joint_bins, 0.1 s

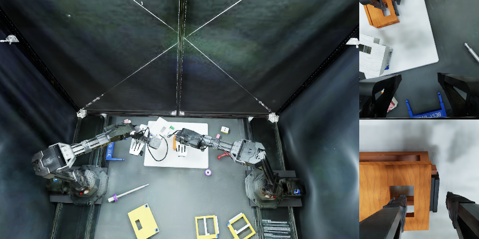R joints -26 30 -10 1 66 156, 206 -15 54, 0 4 -100, -100 2 0, 32. L joints 34 -4 20 -8 65 52, 177 170 158, -3 -18 -98, -96 28 -2, 62. Camera -177 10 1254, 42 -2 -91, 2 -100 3

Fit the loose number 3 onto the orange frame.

129 123 128 127 133 121 130 143 137 128 123 122 148 255
